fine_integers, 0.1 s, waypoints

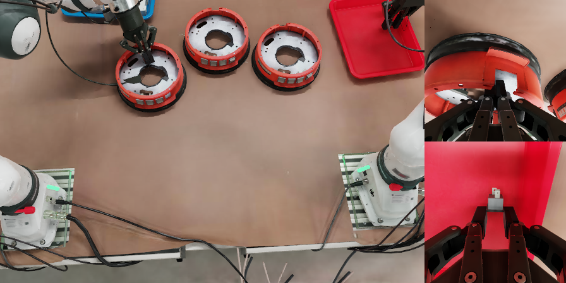R 533 -675 28, -13 0 -99, 5 -100 0, 24. L 435 181 48, -44 -23 -87, 49 -87 -2, 0. Camera -249 8 1085, 34 -2 -94, -7 -100 0
53304,-67461,2778,31332,744,-2039,2386,43479,18122,4765,28311,7575,-7678,32

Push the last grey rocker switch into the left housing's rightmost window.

53225,-67396,7938,31284,722,-2058,0,42766,18502,1866,28214,7710,-7470,10
